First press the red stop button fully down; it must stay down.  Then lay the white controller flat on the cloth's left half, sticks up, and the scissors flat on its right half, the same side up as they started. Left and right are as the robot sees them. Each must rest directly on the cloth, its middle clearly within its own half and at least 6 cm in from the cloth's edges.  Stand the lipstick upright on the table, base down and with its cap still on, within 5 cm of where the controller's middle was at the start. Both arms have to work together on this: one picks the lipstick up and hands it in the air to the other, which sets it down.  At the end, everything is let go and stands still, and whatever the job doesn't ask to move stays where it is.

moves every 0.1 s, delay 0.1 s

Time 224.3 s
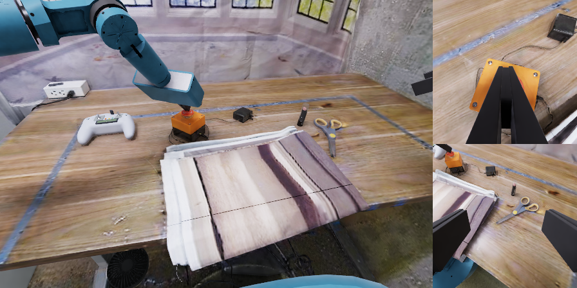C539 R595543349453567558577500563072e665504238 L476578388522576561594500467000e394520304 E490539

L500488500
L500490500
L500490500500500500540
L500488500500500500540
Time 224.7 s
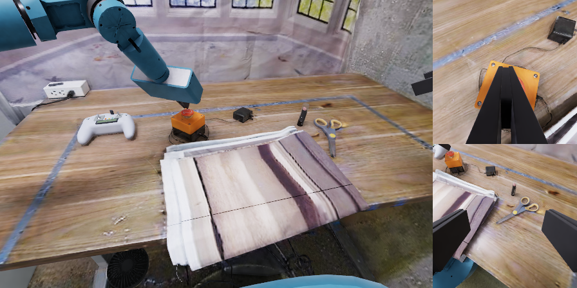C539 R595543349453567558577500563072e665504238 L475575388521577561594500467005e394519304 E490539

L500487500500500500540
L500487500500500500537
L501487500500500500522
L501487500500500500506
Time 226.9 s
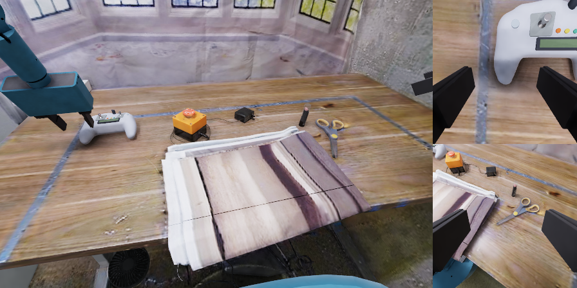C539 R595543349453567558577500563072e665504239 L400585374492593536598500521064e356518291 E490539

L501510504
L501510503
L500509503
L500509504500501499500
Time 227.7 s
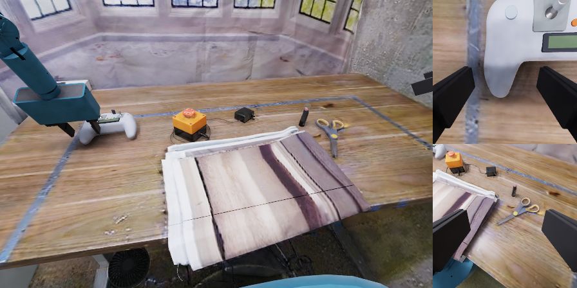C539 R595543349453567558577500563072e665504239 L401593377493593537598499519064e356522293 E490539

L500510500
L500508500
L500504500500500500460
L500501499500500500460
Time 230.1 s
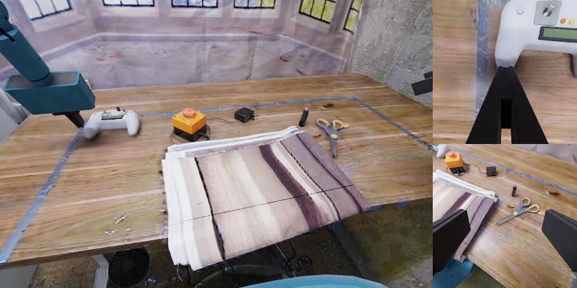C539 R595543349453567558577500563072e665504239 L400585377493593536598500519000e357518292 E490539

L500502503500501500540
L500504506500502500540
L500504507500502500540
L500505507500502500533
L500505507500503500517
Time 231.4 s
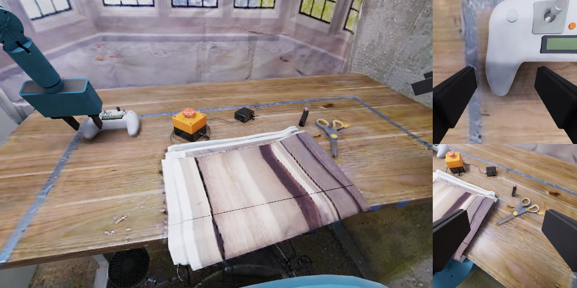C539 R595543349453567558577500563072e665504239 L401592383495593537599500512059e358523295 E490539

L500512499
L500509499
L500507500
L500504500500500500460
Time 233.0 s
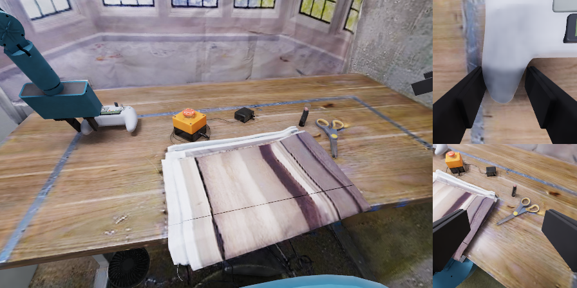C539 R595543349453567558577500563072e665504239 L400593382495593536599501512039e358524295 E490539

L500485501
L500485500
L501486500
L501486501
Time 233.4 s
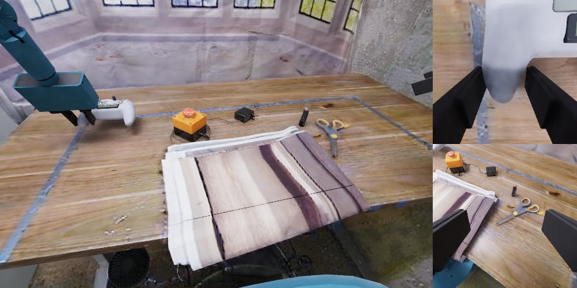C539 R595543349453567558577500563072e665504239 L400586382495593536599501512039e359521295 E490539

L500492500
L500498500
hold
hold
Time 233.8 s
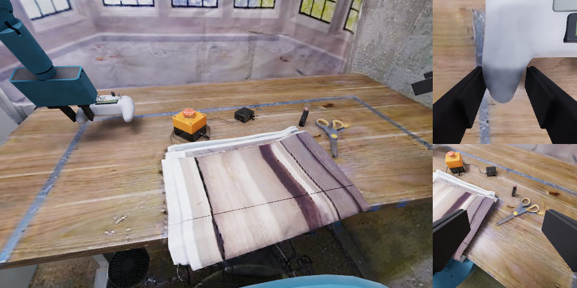C539 R595543349453567558577500563072e665504239 L400584382495593536599501512039e361519294 E490539

hold
L511494498501500499490e505495500
L542482492502502497490e519483498
L577470480503504496490e537467495
L602466464503504497490e554455489
L613471446502503498490e567450481
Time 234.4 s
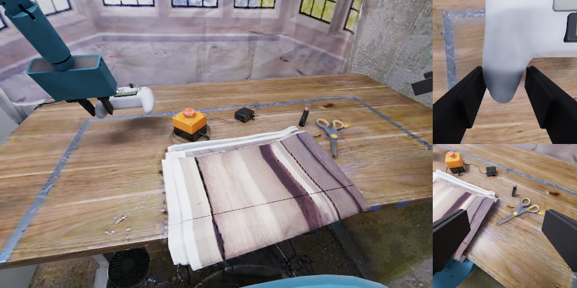C539 R595543349453567558577500563072e665504239 L424574376501592539599495510039e372510292 E490539

L610484432e575451471
L597501423499499502490e579456462
L576517423498494503490e579465457
L553529430498491505490e573476456
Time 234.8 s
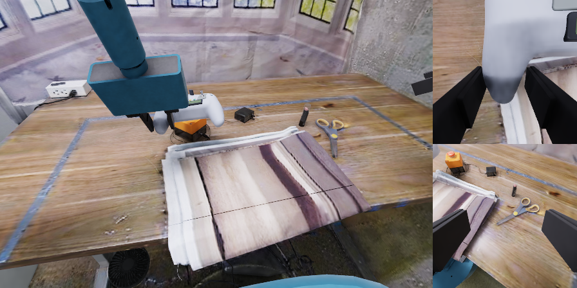C539 R595543349453567558577500563072e665504238 L470570346502592539599493511039e403491280 E490539

L533533443498491506490e562487461
L518528460499491505490e547494469
L507517479500494503490e527498481
L502506494e509499493
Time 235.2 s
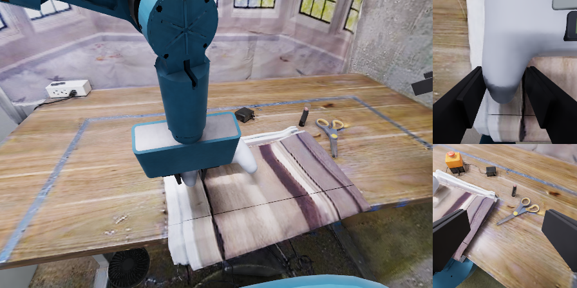C539 R595543349453567558577500563072e665504238 L483583323491593535597500525039e427485266 E490539

hold
hold
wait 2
L499505500
L499511500
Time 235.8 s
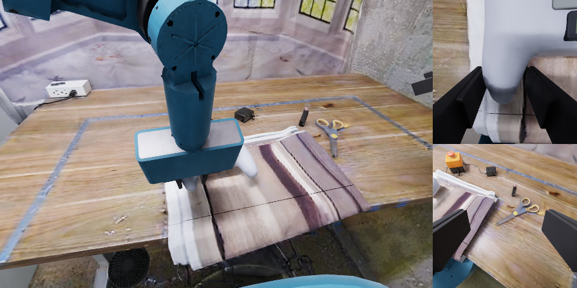C539 R595543349453567558577500563072e665504239 L484584323490593535597500526039e429485264 E490539

L499514500
L500514500
L500510500
L500505500e496504509
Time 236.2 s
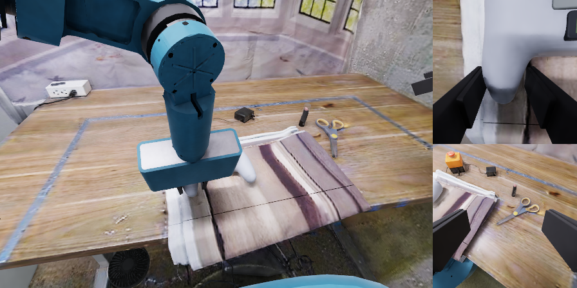C539 R595543349453567558577500563072e665504239 L484589323490593536597500526039e430485265 E490539

L499504500e494504510
L500506499
L500503499500500500522
L500500500500500500522
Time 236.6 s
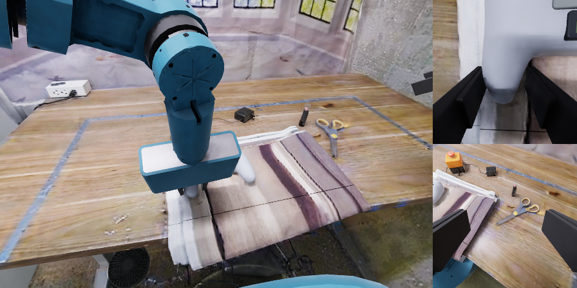C539 R595543349453567558577500563072e665504238 L484590323491593536596499527041e429487268 E490539

L500500500500500500517
hold
hold
hold
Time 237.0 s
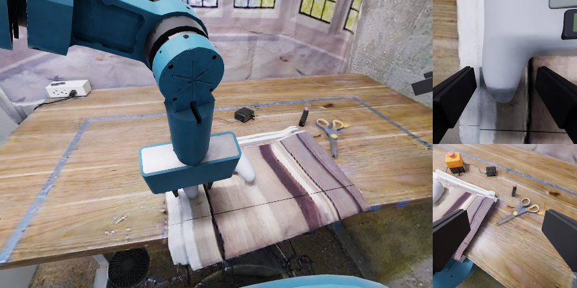C539 R595543349453567558577500563072e665504239 L484590323490593536596499527060e429487268 E490539

hold
L500495499
L501489498
L501492499
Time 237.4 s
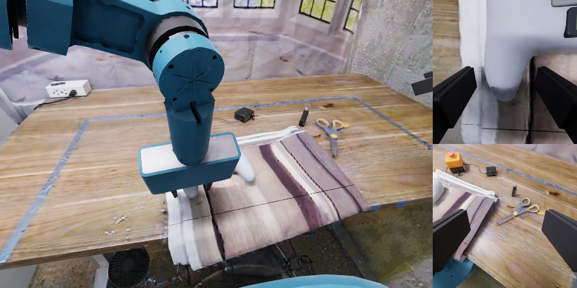C539 R595543349453567558577500563072e665504239 L483590323490593536596500527060e429487268 E490539

L500492499e493500504
L500488498e492500504
L502493499
L501492499
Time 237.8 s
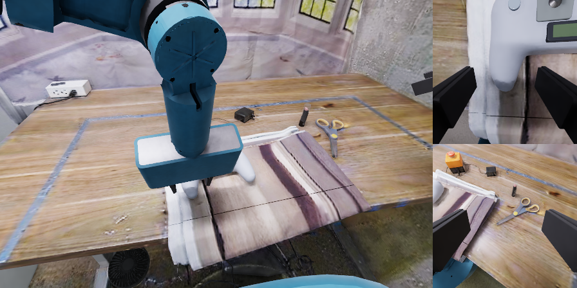C539 R595543349453567558577500563072e665504239 L483585322490593536596500527060e427486268 E490539

L500488498
L501492499
L501492499
L500488498
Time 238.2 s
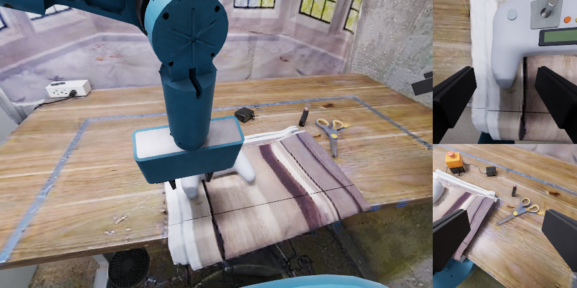C539 R595543349453567558577500563072e665504239 L484582322490593536596500527060e426485267 E490539

L500492499e495501504
L501498500e496502505
hold
hold
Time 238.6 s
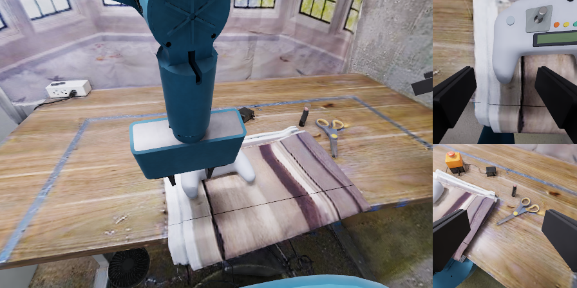C539 R595543349453567558577500563072e665504239 L484579321490593536596500526060e424485268 E490539

hold
L498496501498497497500e493500503
L492486506492487489500e476500512
L484473513485474479500e455503521
L475463520478466472500e437509528
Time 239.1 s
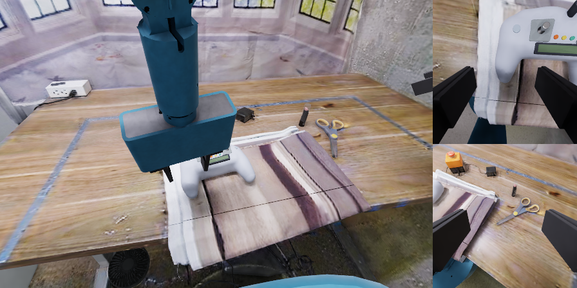C539 R595543349453567558577500563072e665504239 L483576322494595530594495535060e420485269 E490539

L465458528473462468500e426518531
L456456535470462466500e421526530
L448460539471465467500e424533524
L443467538474470470500e432534517
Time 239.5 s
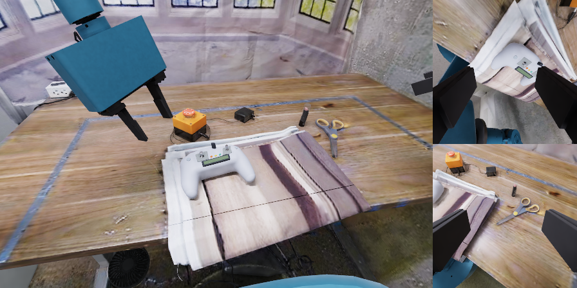C539 R595543349453567558577500563072e665504239 L466556335539592495546485588060e387494282 E490539

L449477532480478477500e448530510
L466488520488487487500e470520505
L487497507496495495500e488508501
L498500502
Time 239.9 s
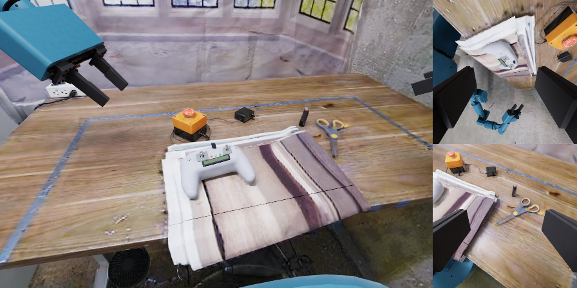C539 R595543349453567558577500563072e665504239 L448548346565575489517500599060e367504287 E490539

hold
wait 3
R502502502498501500500e498496503
R505509507492505500500e489485509
R509516514485511500500e478472518
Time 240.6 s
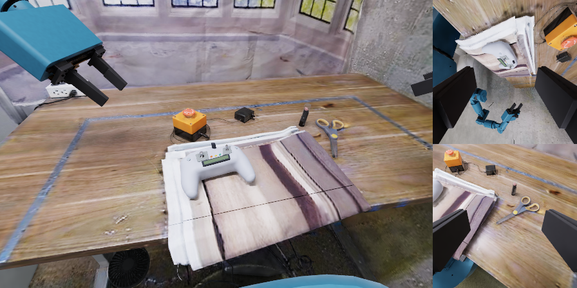C539 R596544349454569556578501562072e663501240 L447548346566574489516500599060e367505287 E490539

R512522519480516500500e466462528
R513527523477519499500e455457539
R511531526476521496500e446457552
R506533528475523495500e438463563
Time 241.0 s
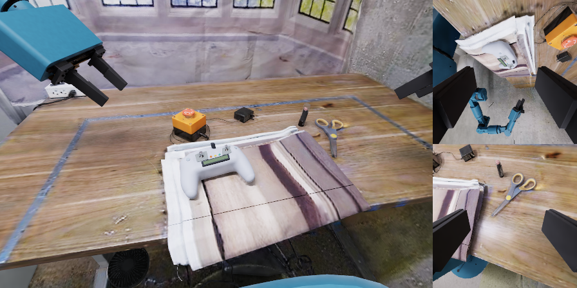C539 R601554358467584542591517537072e647487254 L447548346566574489516500599060e367505287 E490539

R499535530476523494500e431472571
R491537530479521492500e429485573
R484540529482519491500e429497572
R478540526484516491500e432508567
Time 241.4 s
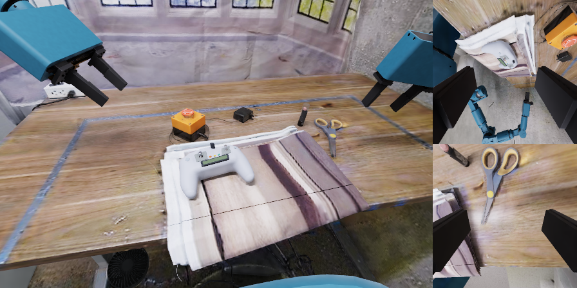C539 R598569371486597519599515497072e619477283 L447548346566574489516500599060e367505287 E490539

R474539522487512492500e439516559
R474536517490508493500e449519547
R479529511492506495500e462518534
R487518506496503497500e478512519
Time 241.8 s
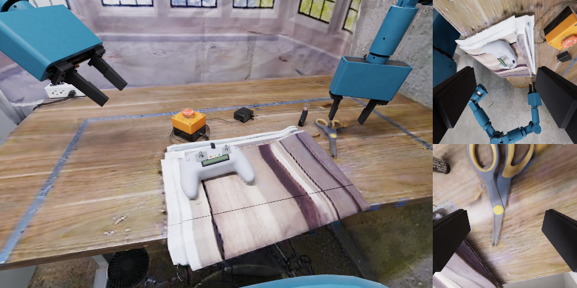C539 R588584379498600502597502478072e595482306 L447548346566574489516500599060e367505287 E490539

R495506502e492504506
hold
hold
hold
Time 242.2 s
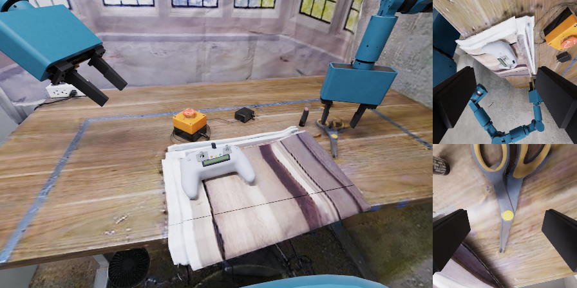C539 R586587380500600500597500476072e591484310 L447548346566574489516500599060e367505287 E490539

hold
R501506500500501500477
R502512501500501500477
R501509500499500500489
R501509500
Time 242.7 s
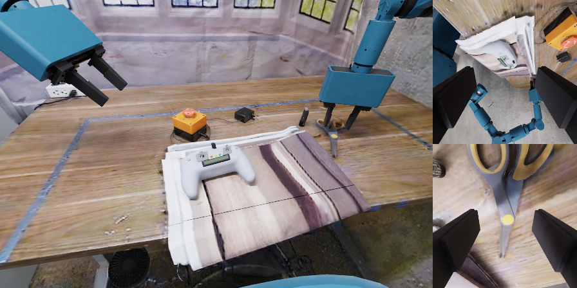C539 R586590381501600500597500476052e590485311 L447548346566574489516500599060e367505287 E490539

R502512501
R501508499
R500507499
R500509500
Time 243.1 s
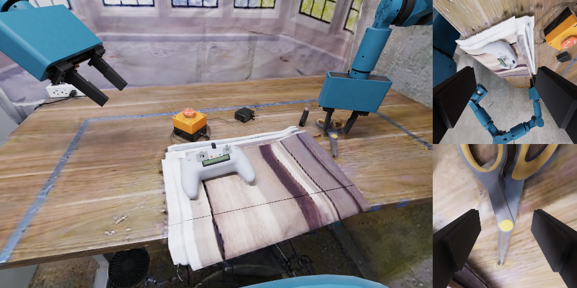C539 R586593381501600500597499475050e591486312 L447548346566574489516500599060e367505287 E490539

R500510500
R500511500
R500508499
R500504499
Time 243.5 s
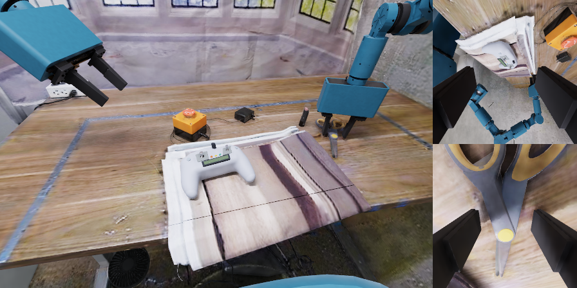C539 R587598381501600500597499475050e591487314 L447548346566574489516500599060e367505287 E490539

R500503500
R500504500
R500502500500501500460
R500500500500501500460
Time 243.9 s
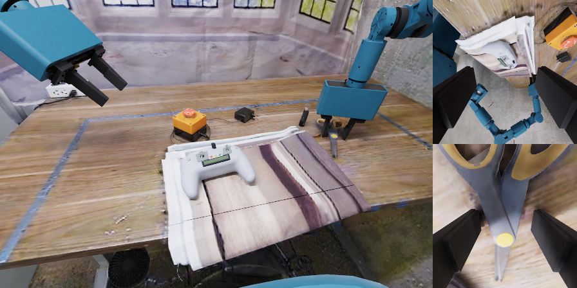C539 R587599381501600500597499475044e591488314 L447548346566574489516500599060e367505287 E490539

R500500500500500500462
R500500500500500500470
R500500500500500500470
R500500500500500500470
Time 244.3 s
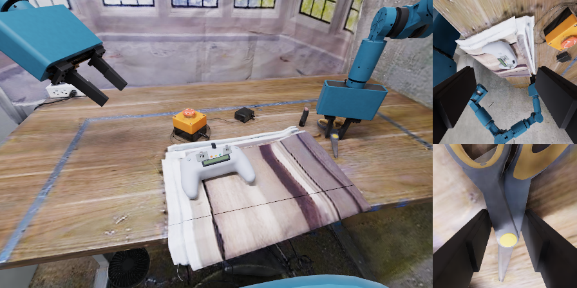C539 R587599381501600500597499475030e591487314 L447548346566574489516500599060e367505287 E490539

R500494500
R500488500
R500492500
R500492500
R500488500
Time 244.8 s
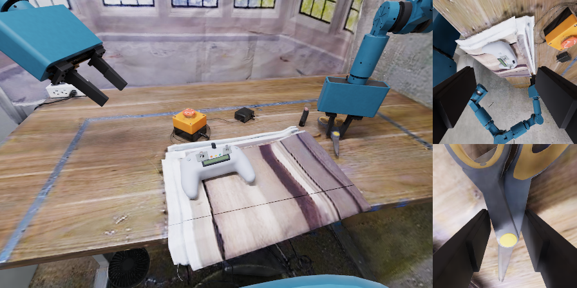C539 R587597380500600499597500475030e591487313 L447548346566574489516500599060e367505287 E490539

R500492501
R500492501
R500488500
R500492500
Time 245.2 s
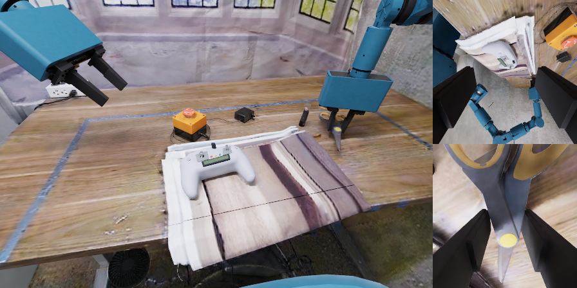C539 R586592380500600499597500475030e591486312 L447548346566574489516500599060e367505287 E490539

R500492501
R500488501
R500492500
R500492500
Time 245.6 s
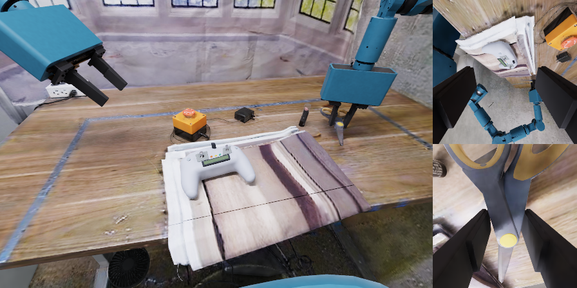C539 R586588380500600499597500475030e591485311 L447548346566574489516500599060e367505287 E490539

R501488500
R501492501
R500492501
R500488500
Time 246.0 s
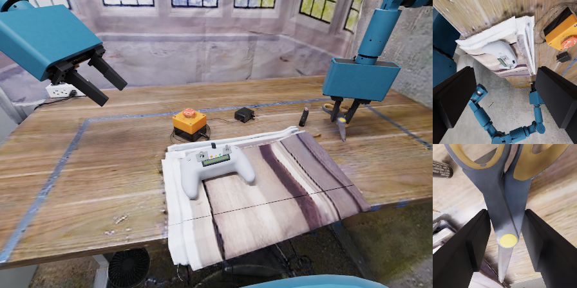C539 R586584380500600499597500475030e591484309 L447548346566574489516500599060e367505287 E490539

R500492500
R500492500
R500488500
R500492501
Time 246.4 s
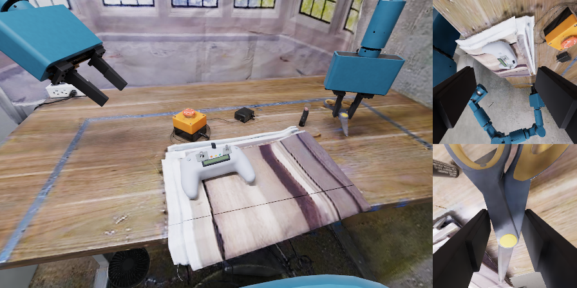C539 R586580380500600499597500475030e591484308 L447548346566574489516500599060e367505287 E490539

R500498501
hold
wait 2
R483496492501495501490e492495492
R441489471501484502490e472485471
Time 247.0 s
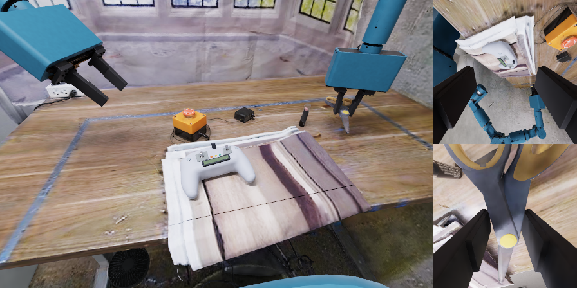C539 R585578380500600500597500476030e589482306 L447548346566574489516500599060e367505287 E490539

R405486443501473502490e452478449
R399493422501469500490e443479434
R420503420500473497490e449487435
R454507445500483497490e467495456
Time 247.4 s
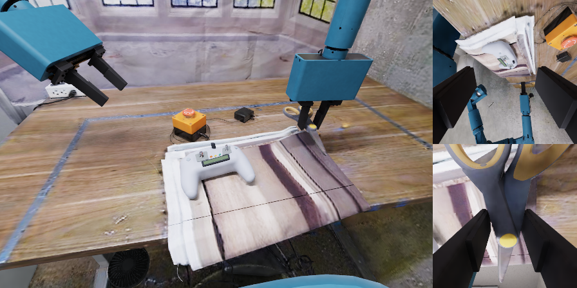C539 R549575354499600500599501514030e572475287 L447548346566574489516500599060e367505287 E490539

R484503479500494499490e487499482
R498500497
hold
hold
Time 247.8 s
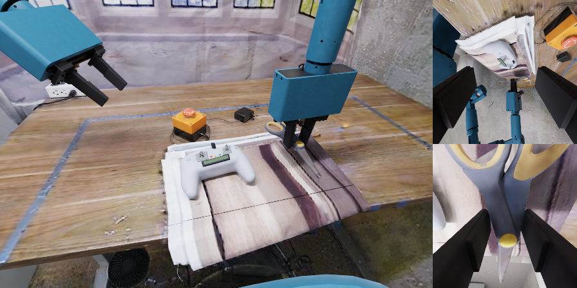C539 R541577344500600500597500524030e565474278 L447548346566574489516500599060e367505287 E490539

hold
R499506500
R499512500
R500508500
R500508500
R500512500
